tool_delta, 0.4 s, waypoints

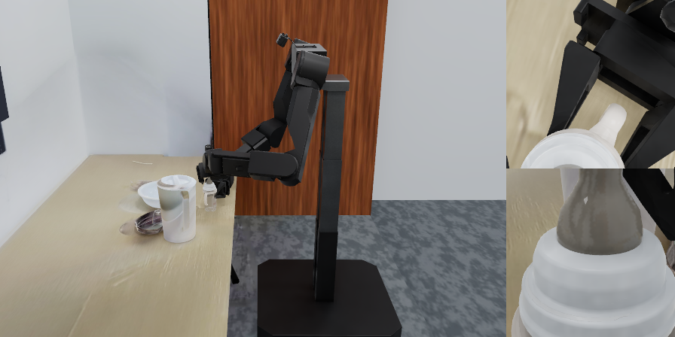R -170 784 1834, -28 5 -96, -96 0 28, 39. L -165 721 1836, -14 78 61, 96 -4 27, 69. Base. Camera 846, 0 34 94, 100 0 0

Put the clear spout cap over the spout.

R500500500500500500489 L517472453509497491495
